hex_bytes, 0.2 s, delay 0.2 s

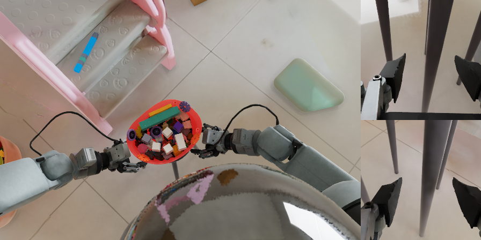R 28 987 222, -78 60 17, 15 -7 99, 59. L -104 983 184, 78 56 28, 33 1 -94, 58. Camera 1236, 0 96 28, 100 0 0

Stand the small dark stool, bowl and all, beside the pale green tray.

80080080080080080068B7FD7FB8018078057FD683
